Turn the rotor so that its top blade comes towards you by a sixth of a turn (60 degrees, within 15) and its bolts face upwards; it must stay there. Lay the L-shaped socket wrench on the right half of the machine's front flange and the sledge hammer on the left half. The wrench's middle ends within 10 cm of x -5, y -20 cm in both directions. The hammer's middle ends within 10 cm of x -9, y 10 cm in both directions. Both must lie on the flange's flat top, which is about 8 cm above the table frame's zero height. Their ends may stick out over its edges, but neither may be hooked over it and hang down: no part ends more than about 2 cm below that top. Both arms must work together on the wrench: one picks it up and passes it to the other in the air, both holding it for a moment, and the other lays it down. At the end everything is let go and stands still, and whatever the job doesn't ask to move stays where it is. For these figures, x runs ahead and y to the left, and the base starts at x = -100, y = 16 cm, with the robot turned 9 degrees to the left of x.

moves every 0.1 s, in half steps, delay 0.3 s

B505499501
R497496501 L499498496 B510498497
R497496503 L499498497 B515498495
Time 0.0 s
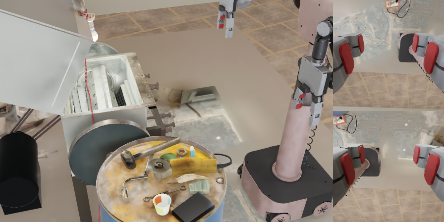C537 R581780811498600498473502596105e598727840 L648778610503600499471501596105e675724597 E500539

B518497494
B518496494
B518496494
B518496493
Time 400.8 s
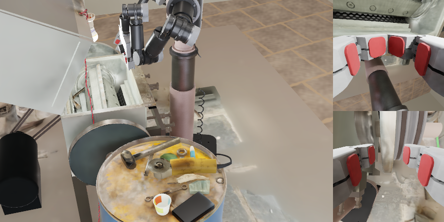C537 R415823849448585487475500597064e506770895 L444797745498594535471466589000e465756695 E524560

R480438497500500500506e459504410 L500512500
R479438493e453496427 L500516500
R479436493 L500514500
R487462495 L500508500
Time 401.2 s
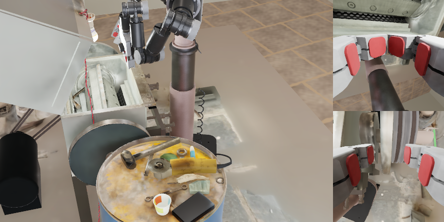C537 R412810849450585487474499597069e500763888 L444795745498594535471466589000e466753692 E524560

R494488498
hold
hold
hold
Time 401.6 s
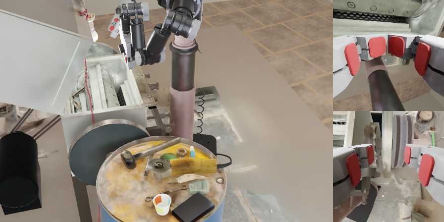C537 R408800848449585486474500597069e492762880 L444797745498594535471466589000e467754691 E524560

hold
R499500504500506500500 L498500506
R497500508499510497500 L496500511502500501500
R497498509499518497505e487492500 L494502517504500501500
R495498513500524500505e488494492 L492502523504500501500
R498500512503518499500 L493502519504500501500
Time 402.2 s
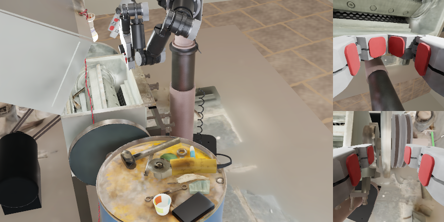C537 R408801849449585488477500597069e492761879 L444797746498594535471466589000e467754691 E524560

R496498511501520498500 L495502521
R495498513499524497500 L493504525504500499500
R496498511499522497500 L492502523
R494498511500520500507e497498461 L493502521504500501500
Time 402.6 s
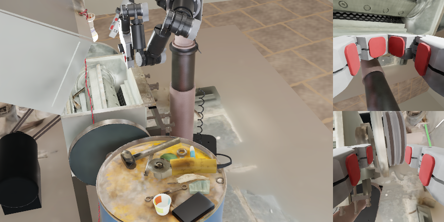C537 R408801852449586496493500600073e490761876 L442798750497592538471463588000e468754691 E524560

R496498511501520498507e497498459 L493502519504500501500
R499500508499518497500 L496502518504500501500
R495498507500516500500 L495502515
R499500504500508500500 L495502513502500501500
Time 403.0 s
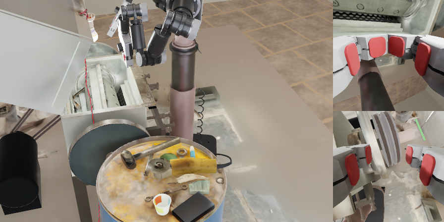C537 R407801855450586505510500599079e488760870 L441798755496591541472460587000e468755691 E524560

L495500513
L495500513503500499500
Re503500486 L496500511504500501500
Re503500484 L497500509
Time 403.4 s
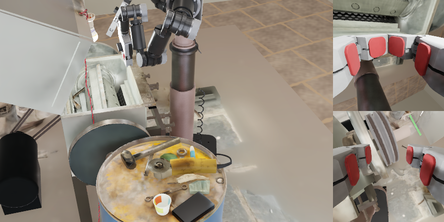C537 R406801856451587509519500598079e487759866 L440799758496590543472458586000e469755691 E524560

L499502510
L497500508
L498500506503500499500
L498500506
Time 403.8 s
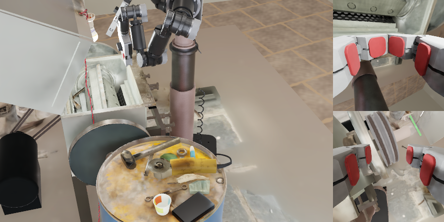C537 R406801856451587509519501598079e488759864 L439799761495590544472456586000e469756691 E524560

L496500505
L498500506
L499500504502500501500
L499498504
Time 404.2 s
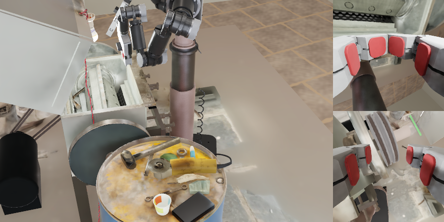C537 R406801856451587509519501598079e488759864 L438800762495589545472456585000e469756691 E524560

L499500504
L498500506
Re502498488 L498500506
Re502498488 L499500504502500501500
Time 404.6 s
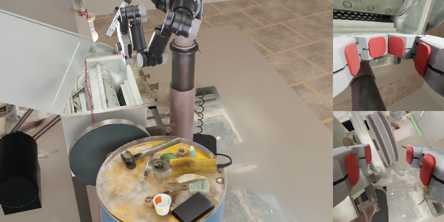C537 R406801856451587509519501598079e488759864 L438800763496589546472455585000e469756691 E524560

L499500504
L501500504
L499498504
L499498504
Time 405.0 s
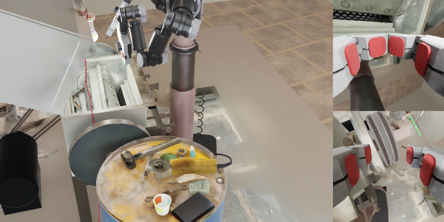C537 R406800856451587509519501598079e489759863 L438800765495588546472454584000e470756691 E524560

L499500504
hold
hold
hold
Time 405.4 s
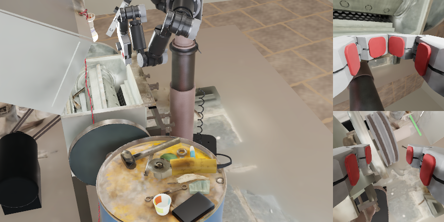C537 R406801856451587509519501598079e489759863 L438800765495588546472454584000e470756691 E524560

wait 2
B500500507
B500500512
B500500517
B500500519
B500500520
B500500521
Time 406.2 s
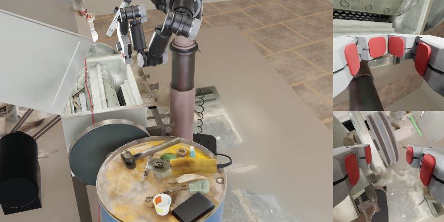C537 R406801855451587509518501598079e488759863 L438800765495588546471454584000e470756691 E524560

B500500521
B500500521
B500500521
B500500521
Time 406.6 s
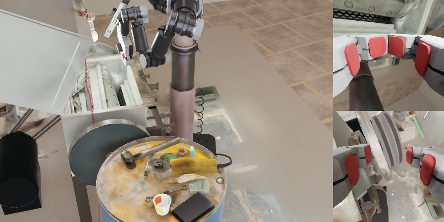C537 R403801851451587507515501599079e485759861 L438800762493588546468454583000e473756689 E524560

B500500521
B500500520
B500500521
B500500521
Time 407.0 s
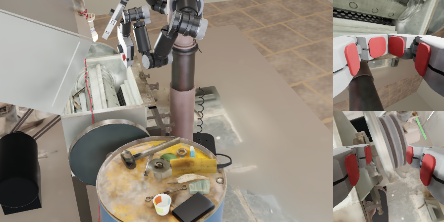C537 R400801846450587505511501599079e481759860 L438800758491588546465454582000e477756687 E524560

B500500520
B500500521
B500500521
B500500521
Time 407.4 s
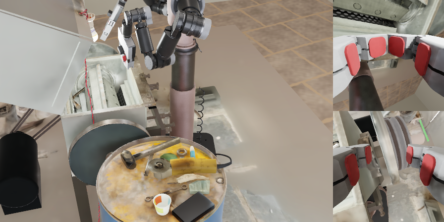C537 R397801841450587503507501600079e478759858 L439800755490588546462454580000e480756686 E524560

B500500521
B500500521
B500500521
B500500520
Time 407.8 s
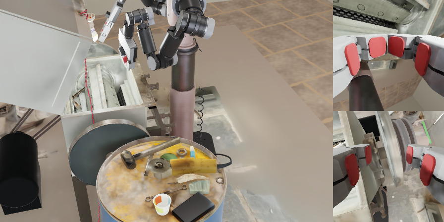C537 R394801836450587501503501600079e474759856 L440800752488588545459454579000e484756684 E524560

B500500520
B500500521
B500500521
B500500521
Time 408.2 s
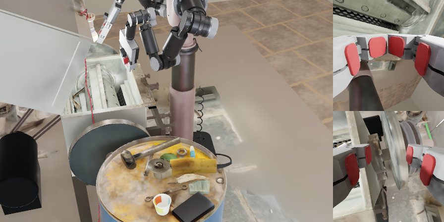C537 R392801831450587499499501600079e471759855 L441800749486588545456454577000e487756683 E524560

B500500521
B500500521
B500500521
B500500520
